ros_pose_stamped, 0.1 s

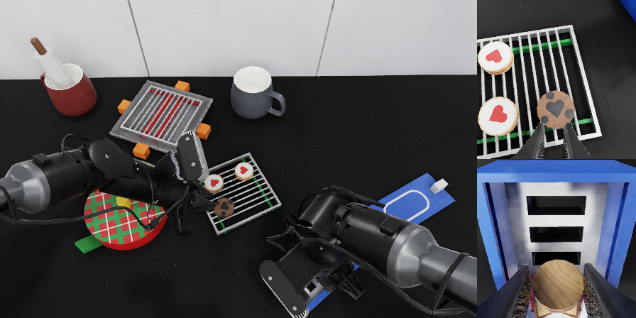R 200 -159 49, 9 -11 -99, 78 63 0, 36. L 308 20 62, 17 -62 -77, -97 -26 -1, 12. Camera 16 -37 628, 56 0 -83, 1 -100 0
right_pose: {position: {x: 0.1999, y: -0.1591, z: 0.0486}, orientation: {x: 0.432, y: 0.899, z: -0.028, w: 0.063}}
right_gripper: {position: 0.0359}
left_pose: {position: {x: 0.3085, y: 0.0200, z: 0.0615}, orientation: {x: 0.744, y: -0.573, z: 0.274, w: 0.205}}
left_gripper: {position: 0.0123}

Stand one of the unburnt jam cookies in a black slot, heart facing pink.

right_pose: {position: {x: 0.2001, y: -0.1604, z: 0.0448}, orientation: {x: 0.434, y: 0.898, z: -0.032, w: 0.062}}
right_gripper: {position: 0.0338}
left_pose: {position: {x: 0.3111, y: 0.0086, z: 0.0487}, orientation: {x: 0.745, y: -0.573, z: 0.274, w: 0.206}}
left_gripper: {position: 0.0500}
